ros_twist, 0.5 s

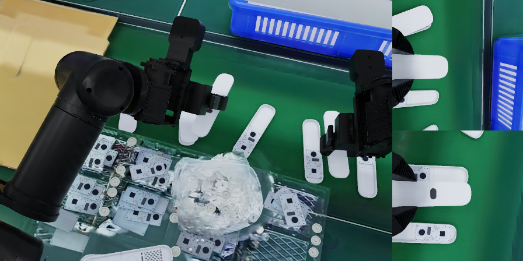R 608 -130 39, 26 6 -96, 22 -98 0, 36. L 634 133 67, 58 -27 -77, -18 -96 20, 35. Camera 145 22 762, 50 15 -85, 29 -96 0

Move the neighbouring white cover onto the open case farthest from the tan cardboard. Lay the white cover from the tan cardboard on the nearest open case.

right_twist: {linear: {x: -0.001, y: -0.021, z: 0.006}, angular: {x: 0.02, y: 0.01, z: 0.05}}
right_gripper: {position: 0.026}
left_twist: {linear: {x: 0.000, y: -0.040, z: -0.040}, angular: {x: 0.20, y: 0.08, z: -0.05}}
left_gripper: {position: 0.025}
